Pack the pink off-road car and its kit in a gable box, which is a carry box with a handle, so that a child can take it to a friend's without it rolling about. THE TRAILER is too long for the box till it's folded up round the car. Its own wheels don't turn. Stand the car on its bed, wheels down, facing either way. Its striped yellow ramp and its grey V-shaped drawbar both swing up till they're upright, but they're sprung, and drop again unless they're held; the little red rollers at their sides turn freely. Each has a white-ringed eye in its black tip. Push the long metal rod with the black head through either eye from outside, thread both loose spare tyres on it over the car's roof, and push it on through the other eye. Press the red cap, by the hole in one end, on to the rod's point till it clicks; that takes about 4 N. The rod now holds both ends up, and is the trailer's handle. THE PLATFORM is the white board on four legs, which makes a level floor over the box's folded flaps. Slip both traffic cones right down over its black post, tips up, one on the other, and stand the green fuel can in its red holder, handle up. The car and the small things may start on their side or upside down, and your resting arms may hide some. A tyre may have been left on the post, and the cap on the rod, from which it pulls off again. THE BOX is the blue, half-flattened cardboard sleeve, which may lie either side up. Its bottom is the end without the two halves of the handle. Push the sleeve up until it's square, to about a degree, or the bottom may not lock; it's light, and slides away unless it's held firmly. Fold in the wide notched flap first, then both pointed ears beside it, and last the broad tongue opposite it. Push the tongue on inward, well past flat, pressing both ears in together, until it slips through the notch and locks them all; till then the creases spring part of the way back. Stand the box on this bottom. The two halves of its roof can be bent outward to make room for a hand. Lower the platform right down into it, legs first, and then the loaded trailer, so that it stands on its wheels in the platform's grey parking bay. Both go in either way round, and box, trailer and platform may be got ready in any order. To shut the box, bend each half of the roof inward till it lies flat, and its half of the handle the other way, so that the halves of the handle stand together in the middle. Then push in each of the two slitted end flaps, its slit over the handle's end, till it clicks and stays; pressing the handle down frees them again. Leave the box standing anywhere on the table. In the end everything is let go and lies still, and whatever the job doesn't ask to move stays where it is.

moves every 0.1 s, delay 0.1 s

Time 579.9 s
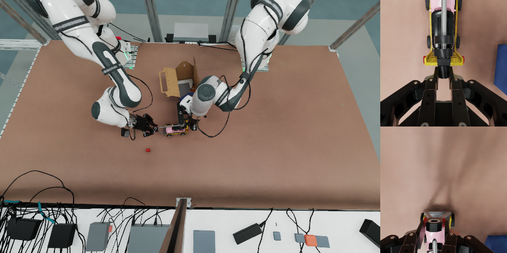C572 R450715317548587505490500600033e384589405 L500711321483599499488499599020e585598405

R503499498
R502500498
R501501498
R501502498
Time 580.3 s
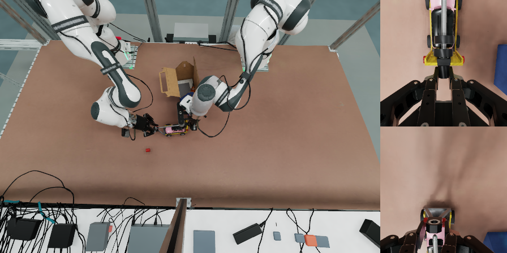C572 R451714317550587505490500599033e383589405 L500711322483599499488499599020e585598405

R501502498
R500503498
R500503498
R500503498
